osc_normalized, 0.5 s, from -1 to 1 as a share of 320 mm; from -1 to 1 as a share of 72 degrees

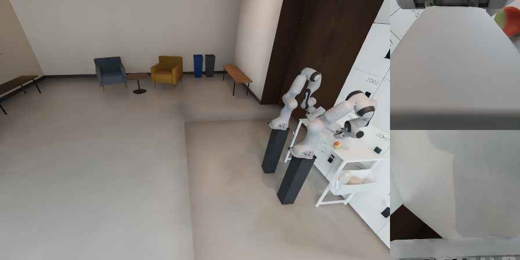R 438 -85 138, 23 87 -43, -78 -10 -62, 40. L 403 175 133, 41 -83 -38, -78 -10 -62, 39. Camera -1235 -1528 1206, 7 83 -56, 100 -9 0

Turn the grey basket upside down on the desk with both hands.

[0.009, 0.002, -0.163, -0.250, 0.309, -0.059, -0.07, 0.007, 0.002, -0.165, 0.119, 0.362, 0.054, -0.04]
